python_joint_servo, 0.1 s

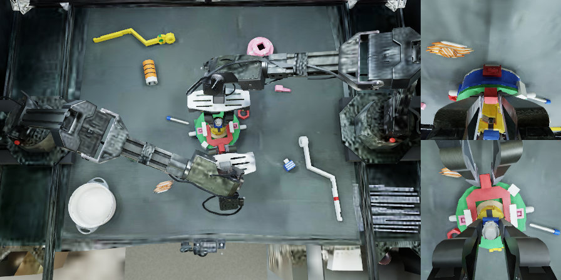R joints -8 22 -1 14 71 77, 0 -24 97, -23 -1 -97, -1 100 0, 22. L joints -20 47 -30 28 88 57, -60 -33 60, 53 5 -85, -13 99 -3, 15. Camera -264 -1 990, 24 0 -97, -1 -100 0
right.servo_j([-0.136, 0.389, -0.025, 0.246, 1.231, 1.350])
right.gripper.move(0.022)
left.servo_j([-0.346, 0.816, -0.523, 0.497, 1.536, 0.995])
left.gripper.move(0.015)

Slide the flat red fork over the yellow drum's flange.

right.servo_j([-0.144, 0.408, -0.007, 0.233, 1.234, 1.348])
right.gripper.move(0.000)
left.servo_j([-0.320, 0.816, -0.498, 0.503, 1.527, 1.000])
left.gripper.move(0.000)
